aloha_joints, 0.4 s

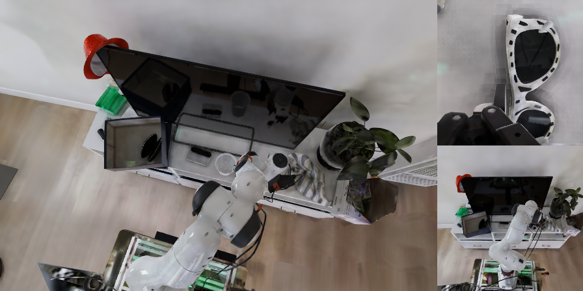R joints -24 55 -3 -99 10 154 -75, 554 -300 24, -2 1 -100, -66 75 2, 64. Camera 253 -111 1329, 30 8 -95, 27 -96 0
[-0.419, 0.952, -0.057, -1.730, 0.167, 2.682, -1.309, 0.74]

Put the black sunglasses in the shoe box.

[-0.417, 0.982, -0.059, -1.706, 0.165, 2.714, -1.310, 0.73]
